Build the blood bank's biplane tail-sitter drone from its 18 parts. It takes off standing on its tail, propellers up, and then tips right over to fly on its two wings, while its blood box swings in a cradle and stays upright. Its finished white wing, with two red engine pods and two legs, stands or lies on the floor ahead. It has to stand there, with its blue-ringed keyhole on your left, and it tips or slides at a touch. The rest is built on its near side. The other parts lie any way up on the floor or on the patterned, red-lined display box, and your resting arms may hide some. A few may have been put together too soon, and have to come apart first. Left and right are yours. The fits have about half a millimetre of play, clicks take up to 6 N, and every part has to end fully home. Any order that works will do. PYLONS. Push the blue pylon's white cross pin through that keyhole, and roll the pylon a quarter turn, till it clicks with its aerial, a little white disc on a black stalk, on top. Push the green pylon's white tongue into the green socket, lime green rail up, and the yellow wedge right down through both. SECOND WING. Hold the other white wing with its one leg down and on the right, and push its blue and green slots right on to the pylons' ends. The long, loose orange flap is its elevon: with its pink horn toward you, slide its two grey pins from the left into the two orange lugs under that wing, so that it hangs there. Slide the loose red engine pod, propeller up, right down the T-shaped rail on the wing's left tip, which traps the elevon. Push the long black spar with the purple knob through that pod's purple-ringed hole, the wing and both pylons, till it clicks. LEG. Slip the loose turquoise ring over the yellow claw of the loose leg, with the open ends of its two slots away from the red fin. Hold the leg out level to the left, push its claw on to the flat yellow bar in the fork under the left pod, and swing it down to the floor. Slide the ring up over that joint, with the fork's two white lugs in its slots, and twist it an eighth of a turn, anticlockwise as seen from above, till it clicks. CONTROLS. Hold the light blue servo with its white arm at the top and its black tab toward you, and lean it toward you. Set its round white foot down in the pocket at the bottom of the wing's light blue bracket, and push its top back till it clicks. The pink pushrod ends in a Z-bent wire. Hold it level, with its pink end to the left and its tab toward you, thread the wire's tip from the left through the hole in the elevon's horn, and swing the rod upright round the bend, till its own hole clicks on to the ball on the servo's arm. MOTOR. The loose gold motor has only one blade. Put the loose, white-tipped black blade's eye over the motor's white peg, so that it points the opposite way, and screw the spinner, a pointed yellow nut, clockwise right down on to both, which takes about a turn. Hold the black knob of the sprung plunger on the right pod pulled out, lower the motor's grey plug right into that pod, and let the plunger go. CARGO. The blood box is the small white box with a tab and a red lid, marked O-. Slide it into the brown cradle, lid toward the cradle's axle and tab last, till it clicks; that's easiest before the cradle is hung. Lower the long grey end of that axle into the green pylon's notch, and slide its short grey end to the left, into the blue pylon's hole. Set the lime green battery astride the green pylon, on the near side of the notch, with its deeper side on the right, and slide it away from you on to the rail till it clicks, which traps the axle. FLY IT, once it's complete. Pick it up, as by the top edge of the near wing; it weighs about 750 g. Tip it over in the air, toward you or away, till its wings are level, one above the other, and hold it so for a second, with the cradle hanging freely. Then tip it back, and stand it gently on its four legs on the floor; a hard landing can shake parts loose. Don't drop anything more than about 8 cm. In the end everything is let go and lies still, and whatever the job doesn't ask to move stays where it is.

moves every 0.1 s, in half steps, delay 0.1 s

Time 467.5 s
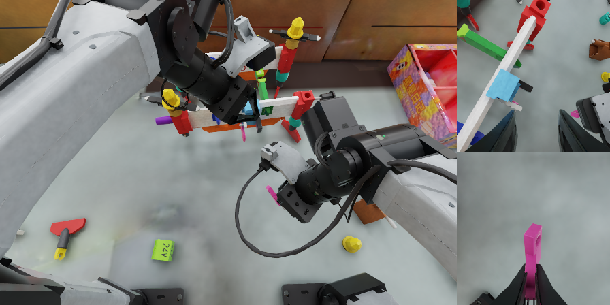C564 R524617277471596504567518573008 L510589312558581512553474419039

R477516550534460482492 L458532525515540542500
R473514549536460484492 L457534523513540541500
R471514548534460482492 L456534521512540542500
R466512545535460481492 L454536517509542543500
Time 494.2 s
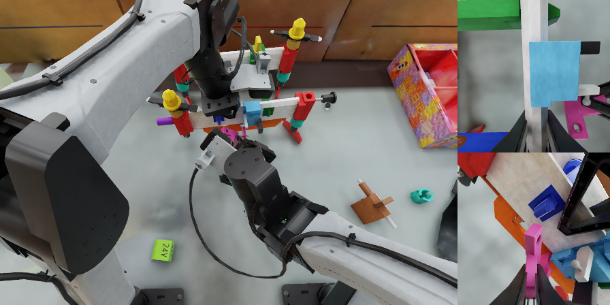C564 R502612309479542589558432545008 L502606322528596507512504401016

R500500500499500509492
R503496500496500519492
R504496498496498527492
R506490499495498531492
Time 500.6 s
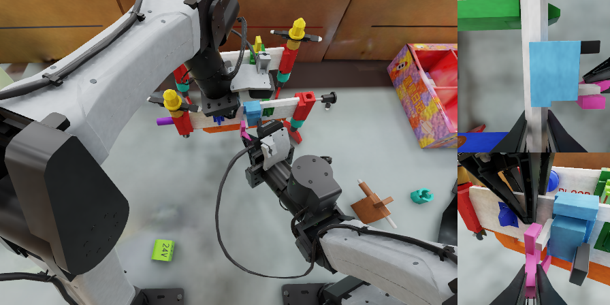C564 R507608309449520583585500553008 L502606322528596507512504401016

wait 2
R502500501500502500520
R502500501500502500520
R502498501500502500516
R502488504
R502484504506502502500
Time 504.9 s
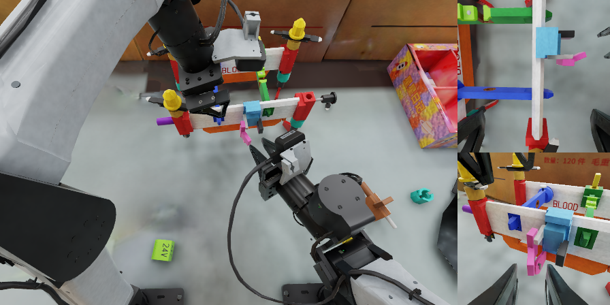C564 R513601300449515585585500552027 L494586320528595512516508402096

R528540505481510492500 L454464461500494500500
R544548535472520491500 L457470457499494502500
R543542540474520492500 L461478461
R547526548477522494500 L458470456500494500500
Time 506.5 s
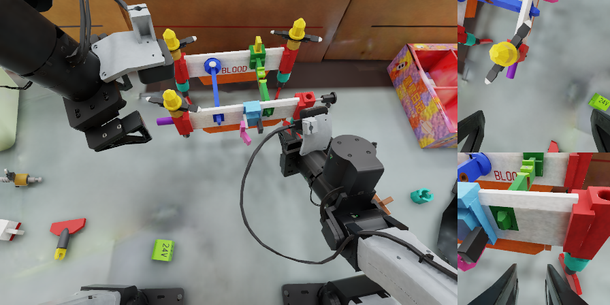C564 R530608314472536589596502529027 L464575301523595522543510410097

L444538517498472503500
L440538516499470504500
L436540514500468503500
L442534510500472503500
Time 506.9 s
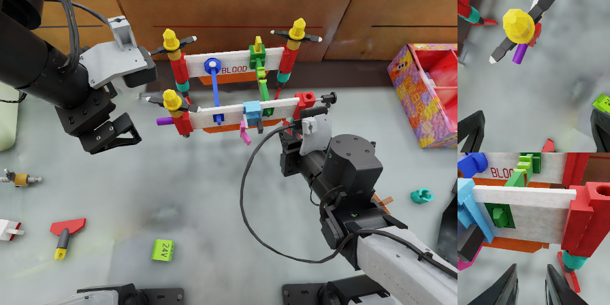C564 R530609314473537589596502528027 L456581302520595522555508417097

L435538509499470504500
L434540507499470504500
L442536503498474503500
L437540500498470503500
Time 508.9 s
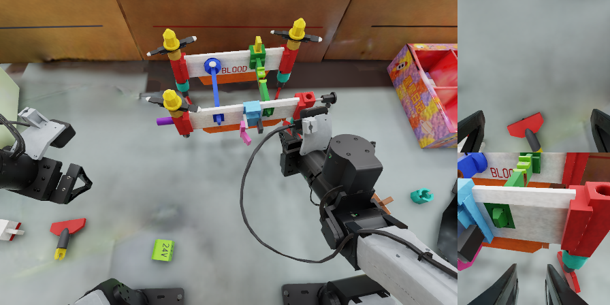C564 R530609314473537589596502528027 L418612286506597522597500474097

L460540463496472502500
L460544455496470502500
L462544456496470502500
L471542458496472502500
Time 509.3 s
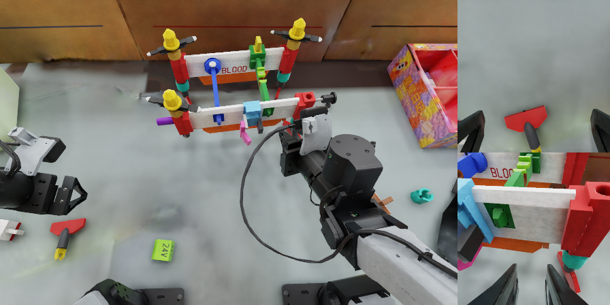C564 R530609314473537589596502528027 L413618279503598522599499489097

L474536460496474502500
L475530466497476505500
L476530464495478504500
L478530468496480502500
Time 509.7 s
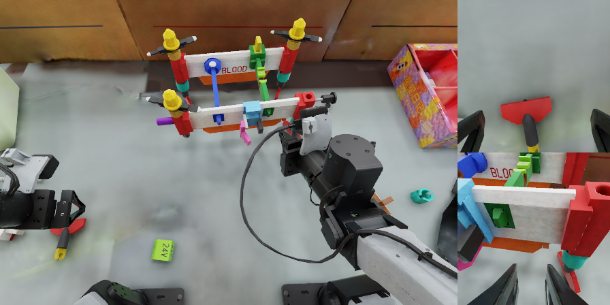C564 R530609314473537589596502528027 L410624273501598520600498502097

L483524476496484502500
L486520478496486502500
L489518480496488502500
L490518479496488502500
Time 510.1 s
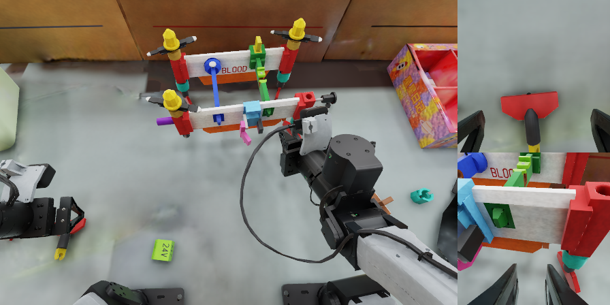C564 R530609314473537589596502528027 L409627270500598520600498509097

L492518477496488502500
L490518479496488502500
L490516479494488501500
L491512484494492501500
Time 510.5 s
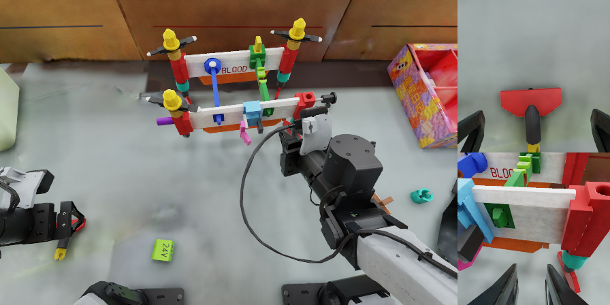C564 R530609314473537589596502528027 L408629267499598520599498513097

L494510488494494501500
L495510489494496501500
L495510489494496501500
L497510491
L497510491
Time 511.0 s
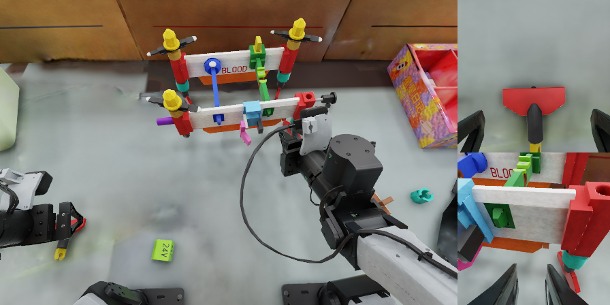C564 R530609314473537589596502528027 L408629267498598519599499515097

L497508491
L497506493
L498506496
L501504498
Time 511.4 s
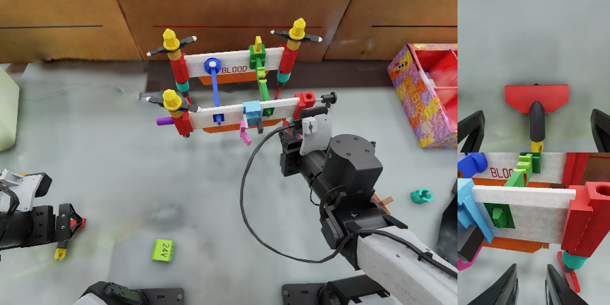C564 R530609314473537589596502528027 L407630266497598518599500516097

L503504500
hold
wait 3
L500512503
L501526506498500499500
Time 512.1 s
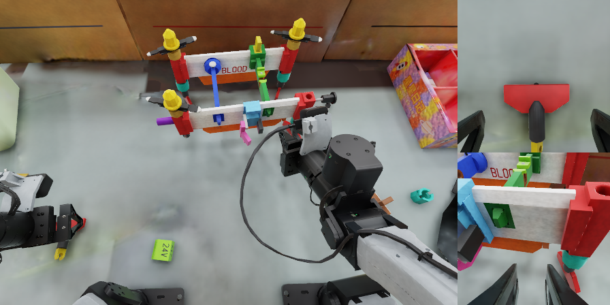C564 R530609314473537589596502528027 L407630266498599517599500517097

L501524506
L498522506
L496518509
L498520510
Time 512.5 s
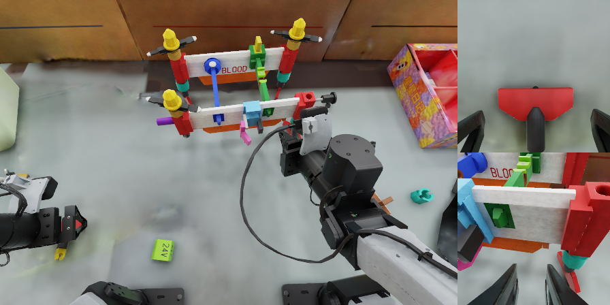C564 R530609314473537589596502528027 L407634265499599516598498518097

L499516509
L496512509
L496512509
L498516510
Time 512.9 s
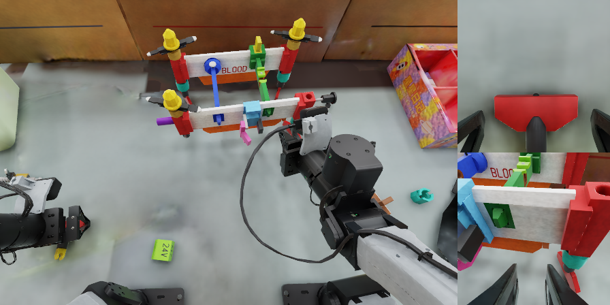C564 R530609314473537589596502528027 L407637266499599516598498518097

L499518509
L500514507
L498506506
L501504506
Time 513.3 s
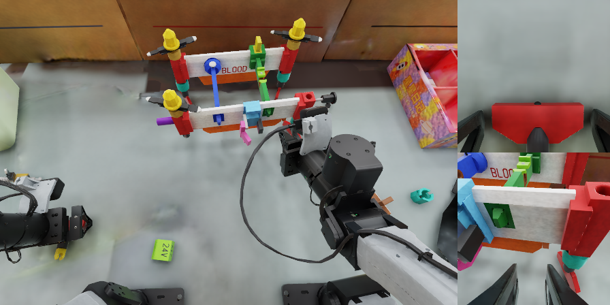C564 R530609314473537589596502528027 L407640267498599516598499518097

L502504504500504500487
L503504502498504499487
L505502503498504499493
L504502501
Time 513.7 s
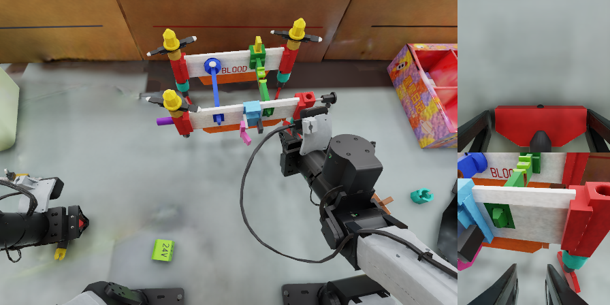C564 R530609314473537589596502528027 L406640267497599517598500518084

L504502501
hold
L502502501498502499488
L503502500498500499488
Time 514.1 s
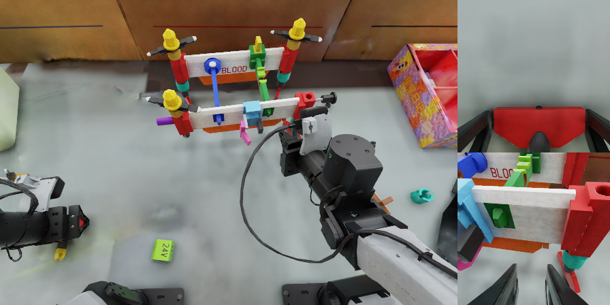C564 R530609314473537589596502528027 L407640267497599517599500517081

L501502498500500500494
L500502497
L500502497
L501502496
L501502496498500499460
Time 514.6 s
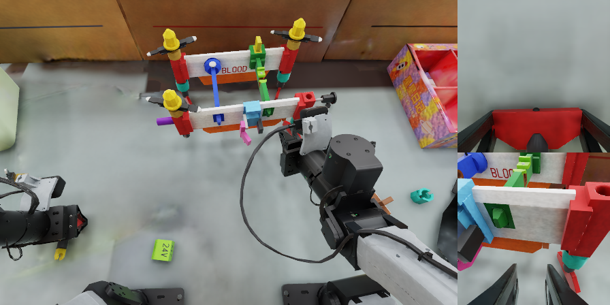C564 R530609314473537589596502528027 L407640268497599517599500517074

L502502497498500499460
L501502498500500500460
L501502498500500500460
L500502497500500500460
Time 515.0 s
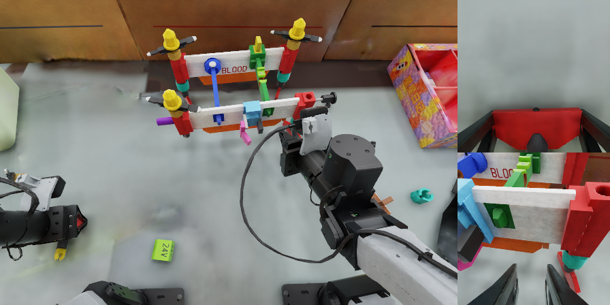C564 R530609314473537589596502528027 L407640268497599517599500517073

L502502497
L502502497
L504502498
L502502497
L502502497
hold
L504502498
L504502498
L502502497
L502502497
L504502498
L504502498
L504502498
R499490502500500500514 L501492498
R499480502500500500514 L499484502
R500464503500500500507 L506470509502498497490
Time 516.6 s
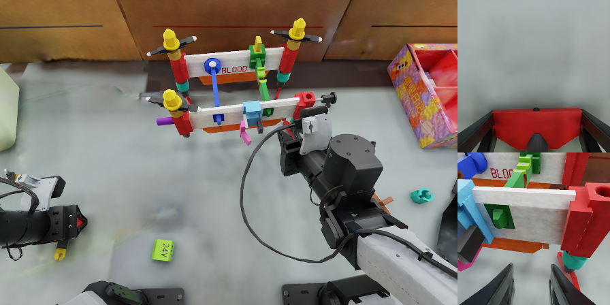C564 R530608314473537589596502528037 L407640268497599517599500517073

R500454500 L513458516505498493490
R501456496 L532456537506494485490
R502464490493500500500 L544456563510490478490
R502484487490500498500 L540462562512488479490
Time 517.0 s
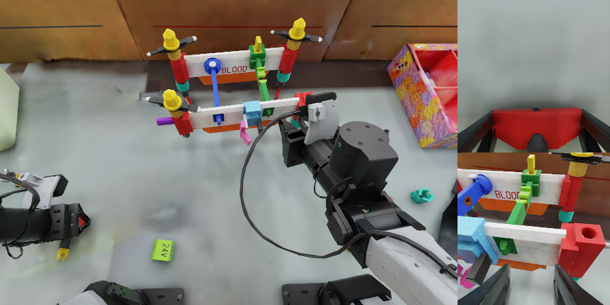C564 R530599316473533590596501528040 L410638269503599515599495516073

R484498481490492493500 L548468560511484474490
R466508479492484487500 L559470558507480469490
R466510479495484487500 L550470554508484474490
R457506477500478483500 L556468556507482473490
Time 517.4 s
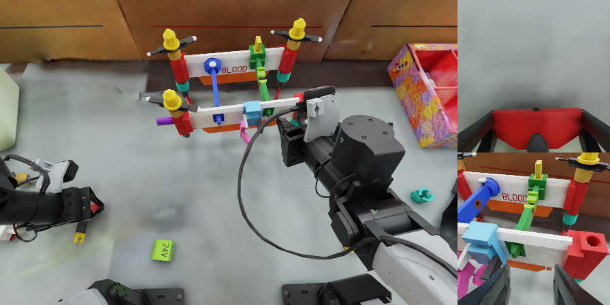C564 R527596314470536588595500532040 L419636276514598516596483520073

R450504477505472479500 L562466555505480469490
R456504479507474480500 L552466551504484473490
R454504478508474479500 L561464550499482470490
R450506475509470477500 L569462548496480468490
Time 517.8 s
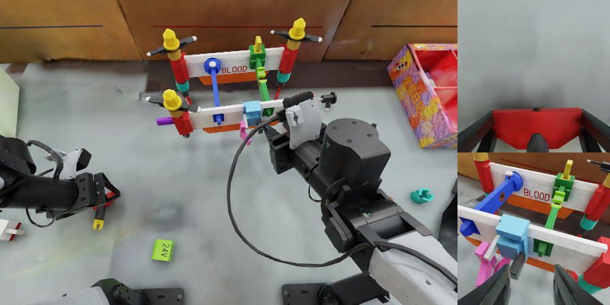C564 R520597311463537585590492543040 L427635282525595516592471525073

R452508474508472481500 L566464546496482471490
R453510472509472480500 L573462542493480468490
R452510471509472480500 L577460539490478466490
R455512471508472481500 L574460537488482468490
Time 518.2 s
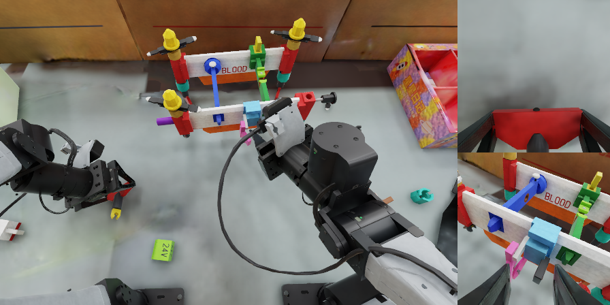C564 R513597308454536581582482554040 L438633287537592513586461533073

R454514468509472480500 L579456533485480465490
R454516465512470479500 L584454530481480465490
R457518467511472481500 L578456525483482469490
R458520463511470481500 L583456521478480468490
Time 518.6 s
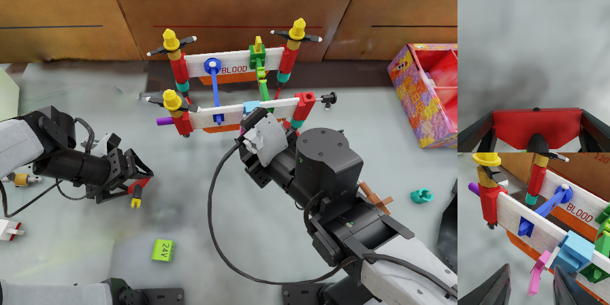C564 R505597304446536576572473564040 L449631291549587507578453541073

R455524459512468479500 L585454518473480469490
R460526460508472481500 L576456517476482471490
R458528456511470481500 L580452514472482471490
R457532453512468479500 L585450508466480472490
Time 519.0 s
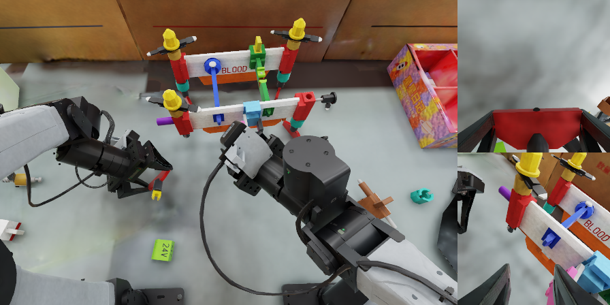C564 R498597299439535571560463571040 L461628293558581499570450551073

R463532459511472481500 L573454507471484475490
R462536454512468479500 L565456504473484479490
R461538451514468480500 L552458502477484481490
R468538455511472484500 L540460506481488485490
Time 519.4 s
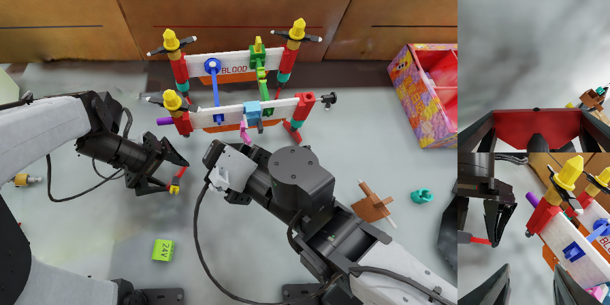C564 R492599294433536565548455575040 L471626293565576492564452560073

R472536456512474486500 L527464507489492488490
R476530461511476488500 L517468507494492491490
R476528461511476488500 L511470505496494492490
R481528465510478490500 L510472507497494493490
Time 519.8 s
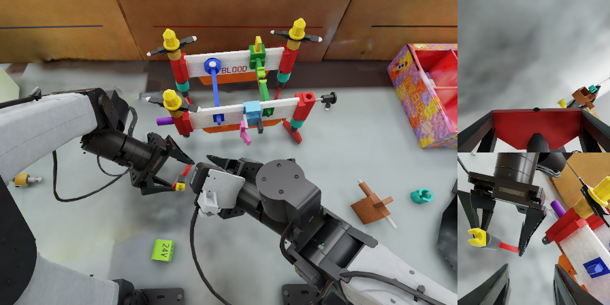C564 R487603287427536557534446577040 L474624293568573489560454565073

R487526469507482490500 L510472507500496493490
R491526472506484492500 L510472507500496493490
R489524473506486492500 L508476506501498496490
R491528472503486492500 L507482505
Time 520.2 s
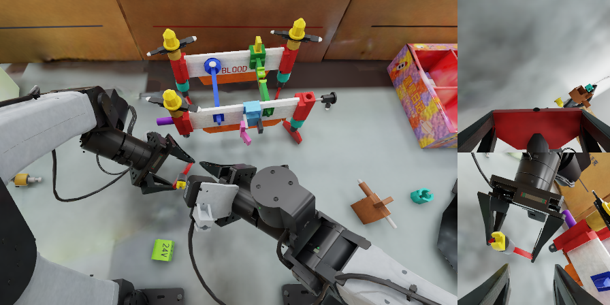C564 R485604284424536554527442577040 L475623293569572489558454567073

R492528473503486492500 L504488501
R494526474503488492500 L503492500
R496524478502490494500 L500494500
R498522482500492493500 L499496502
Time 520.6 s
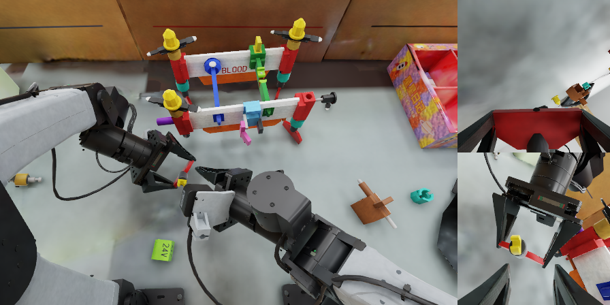C564 R483605282422536551522439576040 L476621294570570489557453567073

R502522487499494494500
R504522488499496494500
R504522488498496496500
R505522486496496495500
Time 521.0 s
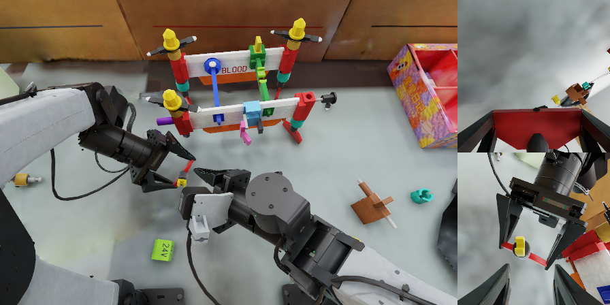C564 R482606281421535551521438576040 L476621293570571490557453567073

R504520488496496495500
R501512491
R502510494
R501508496
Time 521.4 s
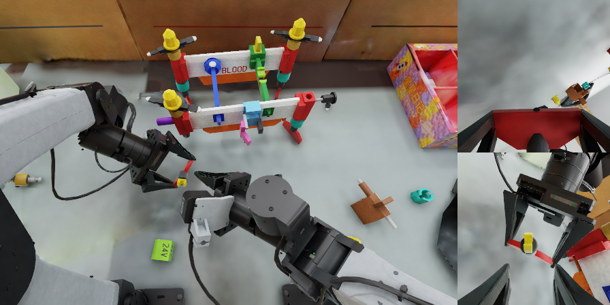C564 R483607280421537549519438576040 L476621294570571490557453567073

R502506497
R501504498
hold
hold
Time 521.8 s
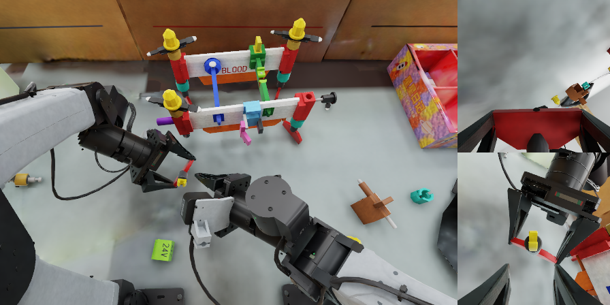C564 R483608279421538549518439577040 L476621294570571490557453567073

hold
hold
hold
hold
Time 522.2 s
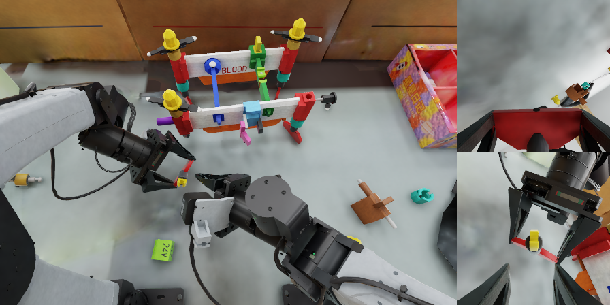C564 R483608279421538549518439577040 L476621294570571490557453567073

hold
hold
hold
hold
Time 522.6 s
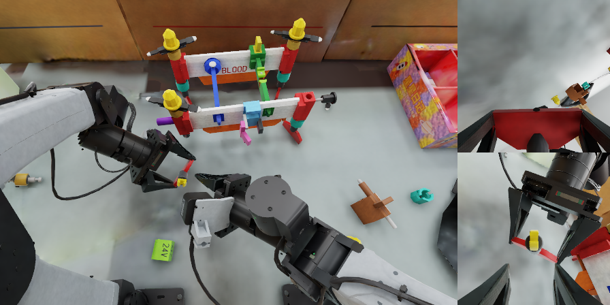C564 R483608279421538549518439577040 L476621294570571490557453567073

hold
hold
hold
hold
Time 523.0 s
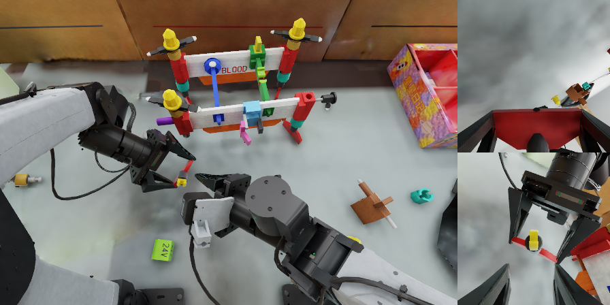C564 R483608279421538549518439577040 L475621294570571490557453567073

hold
hold
hold
R488504511
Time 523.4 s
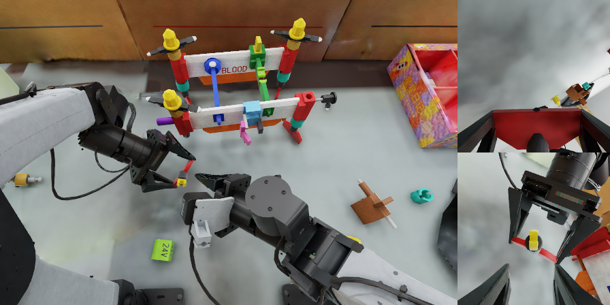C564 R483608279421538549518439577040 L475621294570571490557453567073

R475512519
R475508519
R470494523505500506500
R466474528509502511500
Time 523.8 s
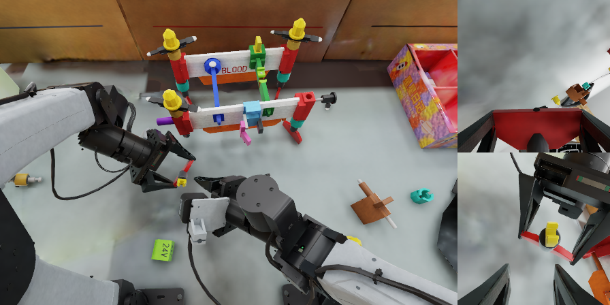C564 R481614280423543547515441579040 L475621294570571490557453567073

R462476530509502511500
R470476525508502510500
R476476524508504510500
R477476523506504509500
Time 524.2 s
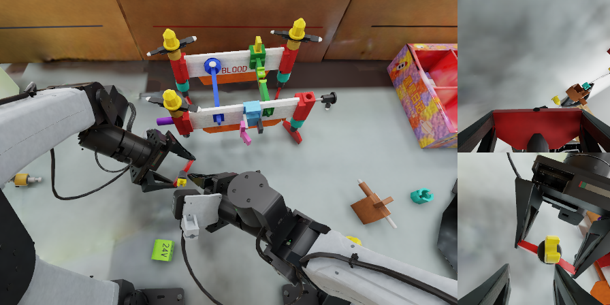C564 R478615282422541546515440579040 L475621294570571490557453567073

R476480524504504508500
R476484524504504508500
R477486523504504508500
R479486520504504505500
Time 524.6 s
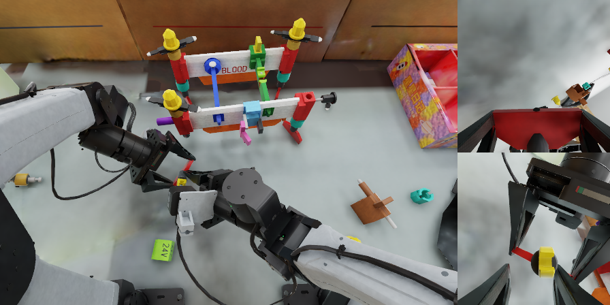C564 R476615284421540547516440578040 L475621294570571490558453567073

R483482517504504505500
R485480514503504507500
R490484515503504507489
R491486513502504504489
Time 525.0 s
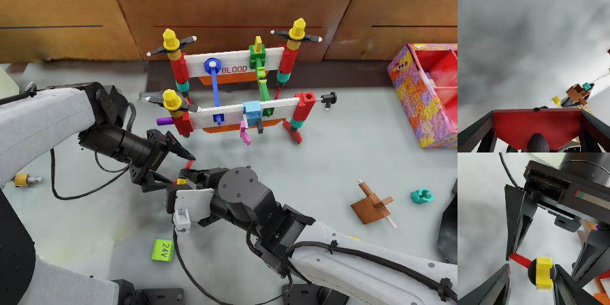C564 R474615284421539547516439578038 L475621294570571490558453567073

R491486513502504504494
R491490509
R494492508
R498496506
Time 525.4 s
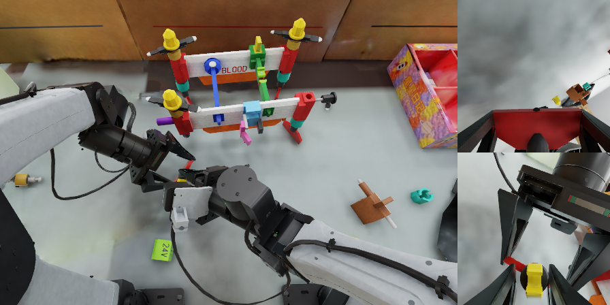C564 R473614285421538548517439577030 L475621294570571490558453567073

R499496504500502503488
R498496503502500501488
R499496502502500501493
hold
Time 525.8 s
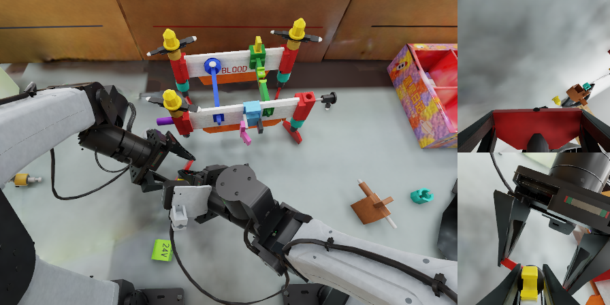C564 R473613286421538549519439577020 L475621294570571490558453567073

hold
hold
R500498500500500500480
R500498500500500500480
R500498500500500500482
